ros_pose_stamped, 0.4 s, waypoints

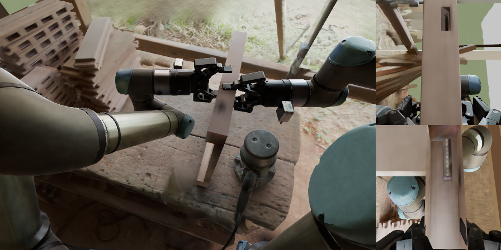R 461 -79 370, -7 100 0, 1 0 100, 51. L 505 -94 375, 7 -100 1, 0 1 100, 88. Camera 75 -2 761, 57 4 -82, 7 -100 0
right_pose: {position: {x: 0.4607, y: -0.0792, z: 0.3705}, orientation: {x: 0.024, y: -0.707, z: -0.706, w: 0.029}}
right_gripper: {position: 0.0508}
left_pose: {position: {x: 0.5054, y: -0.0943, z: 0.3746}, orientation: {x: 0.705, y: 0.024, z: 0.026, w: 0.709}}
left_gripper: {position: 0.0876}

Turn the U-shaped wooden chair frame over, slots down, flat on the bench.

right_pose: {position: {x: 0.4624, y: -0.0738, z: 0.3723}, orientation: {x: 0.024, y: -0.712, z: -0.701, w: 0.029}}
right_gripper: {position: 0.0109}
left_pose: {position: {x: 0.5023, y: -0.0480, z: 0.3739}, orientation: {x: 0.739, y: 0.093, z: 0.082, w: 0.662}}
